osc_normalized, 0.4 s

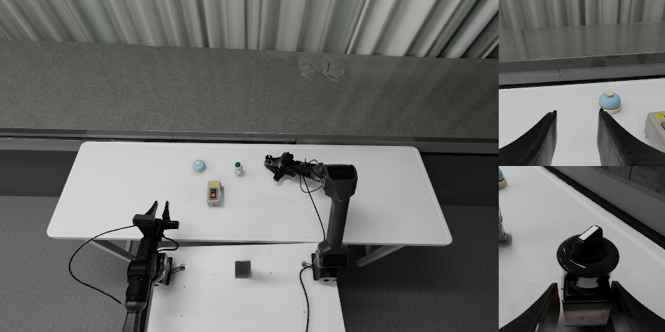R 431 -128 25, 53 77 -36, 83 -56 0, 32. L 184 277 174, 99 -6 -14, -7 -99 -7, 31. Camera -170 -17 1029, 51 -2 -86, -3 -100 0

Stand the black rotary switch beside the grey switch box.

[-0.137, 0.079, 0.172, 0.004, 0.002, 0.052, 0.72, 0.030, -0.091, -0.007, -0.117, 0.258, -0.077, 0.40]
